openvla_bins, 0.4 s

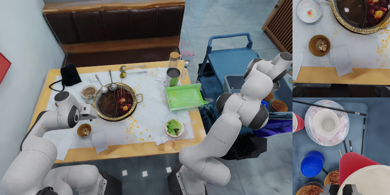R 834 -108 1115, 22 42 88, -5 -90 44, 3. L -393 144 992, 4 54 84, 99 -11 2, 78. Camera 1258, -2 -54 -84

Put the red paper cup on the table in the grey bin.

128 129 128 128 128 128 0 128 128 128 128 128 128 255
